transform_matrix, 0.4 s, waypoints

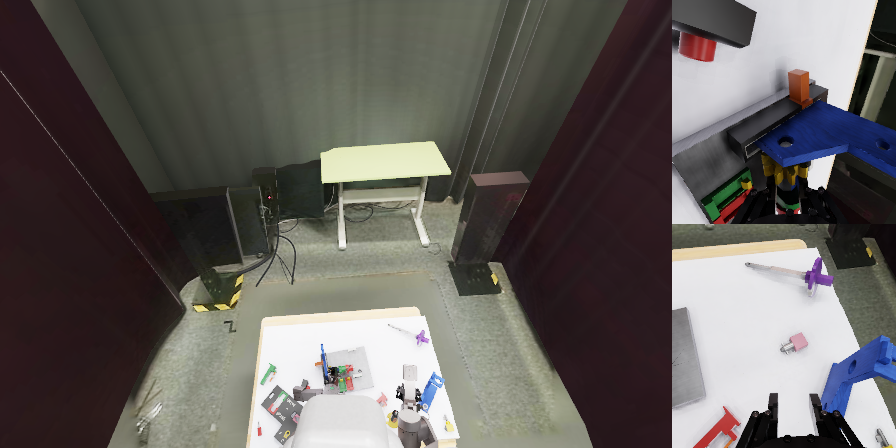R 292 -261 141, 64 -22 -74, -24 -97 8, 30. L 392 10 63, 70 -15 -70, 71 8 69, 20. Camera -55 -9 1386, 71 -2 -71, -6 -100 -3
right matrix: 0.730 -0.242 0.639 0.292 -0.127 -0.967 -0.221 -0.261 0.672 0.081 -0.736 0.141; gripper: 0.030
left matrix: 0.043 0.715 0.698 0.392 0.986 0.084 -0.147 0.010 -0.164 0.694 -0.701 0.063; gripper: 0.020

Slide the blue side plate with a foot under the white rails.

right matrix: 0.575 -0.592 0.564 0.258 -0.412 -0.806 -0.426 -0.300 0.707 0.013 -0.707 0.110; gripper: 0.029
left matrix: 0.043 0.716 0.697 0.392 0.985 0.085 -0.148 0.010 -0.165 0.693 -0.701 0.062; gripper: 0.000
